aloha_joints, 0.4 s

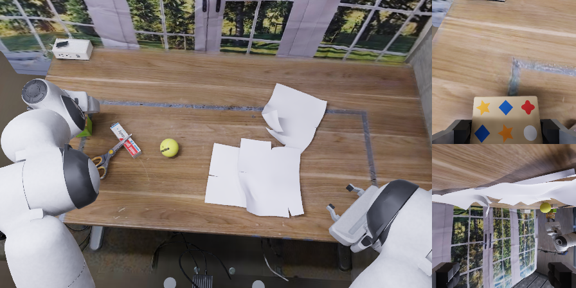R joints -18 28 -28 -147 94 78 54, 393 -365 131, 71 71 0, -71 71 0, 78. L joints 15 37 6 -105 -22 161 75, 654 510 110, 34 6 -94, 16 -99 0, 55. Camera 68 -6 1128, 44 2 -90, 6 -100 0
[0.266, 0.652, 0.105, -1.841, -0.390, 2.815, 1.308, 0.70, -0.314, 0.494, -0.482, -2.558, 1.645, 1.357, 0.942, 1.00]

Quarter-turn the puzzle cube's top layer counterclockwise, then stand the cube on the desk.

[0.256, 0.654, 0.117, -1.836, -0.382, 2.804, 1.288, 0.61, -0.312, 0.494, -0.482, -2.558, 1.645, 1.357, 0.942, 1.00]
